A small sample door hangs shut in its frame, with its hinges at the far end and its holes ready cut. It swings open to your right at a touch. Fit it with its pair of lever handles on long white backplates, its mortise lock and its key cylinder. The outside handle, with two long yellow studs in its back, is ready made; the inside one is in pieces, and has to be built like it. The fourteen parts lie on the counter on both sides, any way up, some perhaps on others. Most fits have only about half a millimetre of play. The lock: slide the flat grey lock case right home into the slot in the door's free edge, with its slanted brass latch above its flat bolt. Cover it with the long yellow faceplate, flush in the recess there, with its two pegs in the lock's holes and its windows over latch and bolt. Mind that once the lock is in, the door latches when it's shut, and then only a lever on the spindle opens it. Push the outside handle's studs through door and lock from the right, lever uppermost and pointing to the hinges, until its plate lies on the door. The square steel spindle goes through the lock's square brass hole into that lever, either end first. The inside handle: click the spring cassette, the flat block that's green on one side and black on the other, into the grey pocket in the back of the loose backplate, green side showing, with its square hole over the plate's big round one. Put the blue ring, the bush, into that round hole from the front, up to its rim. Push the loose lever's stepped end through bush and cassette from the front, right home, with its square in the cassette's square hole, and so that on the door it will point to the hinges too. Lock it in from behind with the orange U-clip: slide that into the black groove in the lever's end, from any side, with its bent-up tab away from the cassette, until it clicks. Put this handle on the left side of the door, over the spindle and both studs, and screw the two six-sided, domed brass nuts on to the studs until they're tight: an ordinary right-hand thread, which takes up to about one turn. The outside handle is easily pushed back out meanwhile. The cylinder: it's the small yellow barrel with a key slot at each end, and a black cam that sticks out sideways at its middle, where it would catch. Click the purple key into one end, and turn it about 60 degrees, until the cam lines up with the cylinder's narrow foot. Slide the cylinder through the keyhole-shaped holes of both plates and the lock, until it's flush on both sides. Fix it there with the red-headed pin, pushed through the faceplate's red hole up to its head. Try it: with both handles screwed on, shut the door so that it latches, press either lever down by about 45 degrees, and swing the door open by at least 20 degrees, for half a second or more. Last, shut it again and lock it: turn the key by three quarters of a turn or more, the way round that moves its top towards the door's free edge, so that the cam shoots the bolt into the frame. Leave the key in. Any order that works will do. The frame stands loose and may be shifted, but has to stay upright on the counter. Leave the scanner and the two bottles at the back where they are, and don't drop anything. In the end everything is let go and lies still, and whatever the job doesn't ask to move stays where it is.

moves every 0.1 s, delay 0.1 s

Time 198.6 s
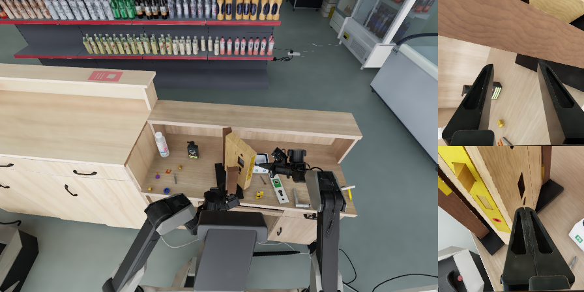C549 R545698394417537540550522584000 L502706367537531588537581455037

R476504512492487505500 L468519512497487490495
R475505501495493503500 L468518513497487489500
R477505491 L468519512497486489500
R478502484 L468518512497486489500
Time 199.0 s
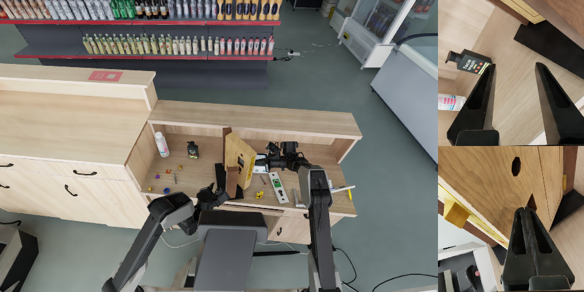C549 R536700396411536529541530586000 L489713373524530592561570462033

R479495484 L468518512497487489500
R477494485 L467517513497487489500
R477495486 L468517513497486489500
R477495488 L468517513497486489500
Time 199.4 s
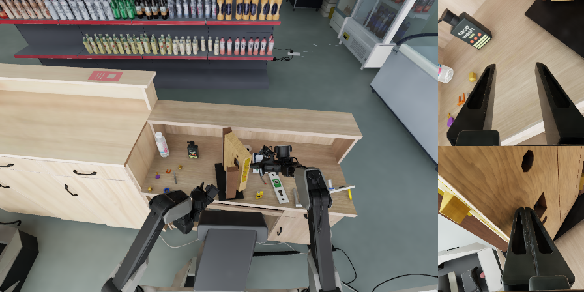C549 R529700391412537529541530586000 L477720378511532594578556472033

R477495489 L469516513498487489500
R479495490 L468516514498486489495
R481495492 L468517513497486489495
R488496495 L469516513497487489500
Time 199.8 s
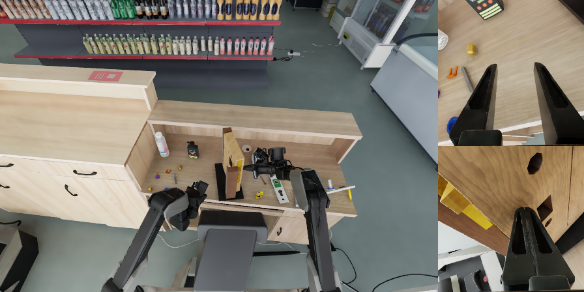C549 R523700389411536529541530586000 L467725382500534594589543484029

R493496497 L468516513497487489500
R497496498 L468516513497486489500
R498497498 L468516513497486489500
R498497499 L469516513498487488500
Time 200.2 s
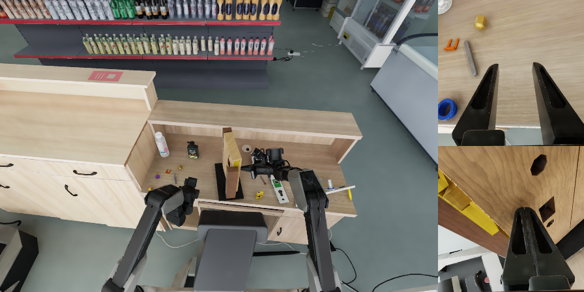C549 R522700389411536529540530586000 L455731387489539591596527500029

R497497499 L469516513498487488500
R498497499 L471515511497488490500
R498497499 L475512510498490492500
R499498499 L480509509499492493500
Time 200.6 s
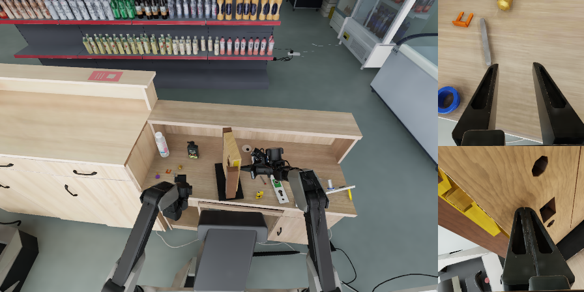C549 R521699389411536529540530586000 L445737392480545587598513516029

L488506505499495496500
L490505504499496496500
L490505504499496496500
L489505505499496496500
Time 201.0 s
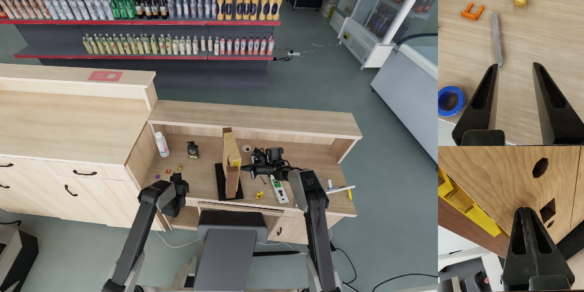C549 R521699389411536529540530587000 L441739394477547585597507522029

L490504504499496497500
L492504503499497497500
L492504503500497497500
L492504503500496497500
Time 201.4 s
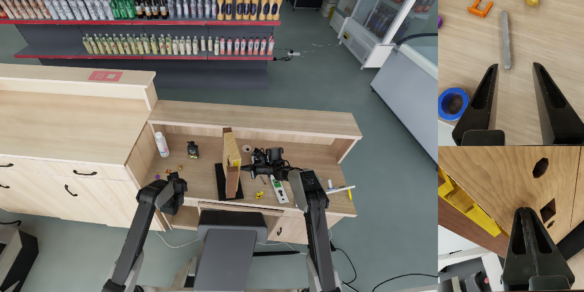C549 R521699389411536529540530587000 L437741395476549584596503527029

L492504503499497497500
L495502502
L497500501
hold
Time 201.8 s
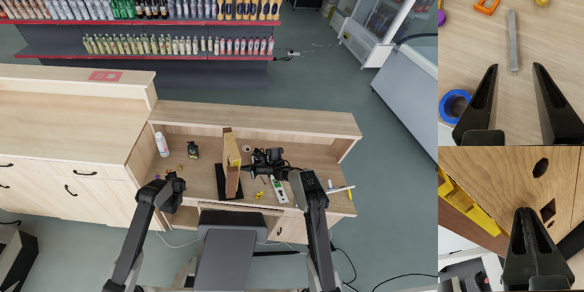C549 R521699389411536529540530587000 L436741396475550583596502528029

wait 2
R497501499
R494501499
R493501498
R493502498
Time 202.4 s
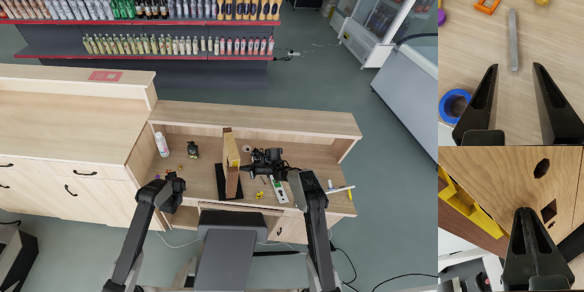C549 R520699388411536528540530587000 L436742396475551583596501528029

R494503499
R495503499
R497504499
R497504499
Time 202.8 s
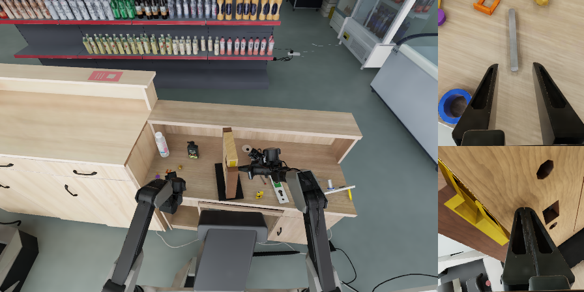C549 R518699388411535529540530587000 L436742396475551583596501528029

R495503499
R494503498500499500500
R493503498
R500500500500500500500
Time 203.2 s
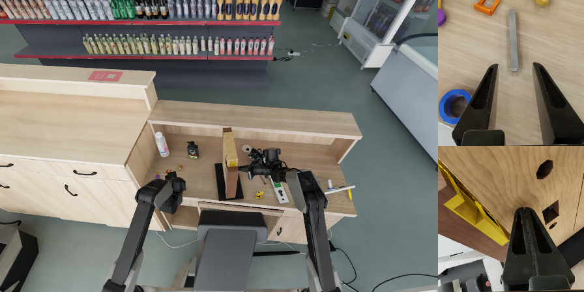C549 R518699387411535529540530587002 L436742396475551583596501528029

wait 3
R514502501500501499514
R529504503499502498506
R542505507498505496500
R533504509499506497500
R533505507499508495500
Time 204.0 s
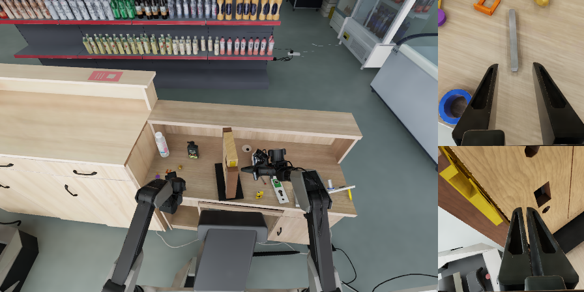C549 R528699387413538530542530585003 L436742396475551583596501528029

R537510504498510491500
R540509505498512491500
R542507505498512491506
R544509504498512490506
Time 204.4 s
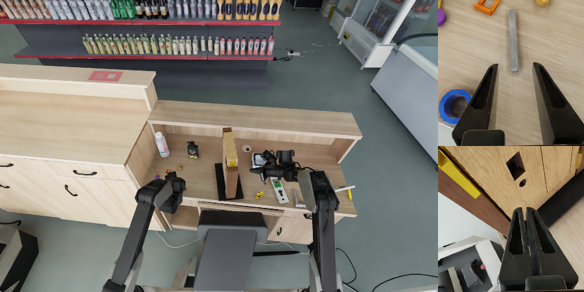C549 R538702387420547537554528580005 L436742396475551583596501528029

R541508504498511491500
R541508504498512491500
R544510504498512490500
R540509502498511492500
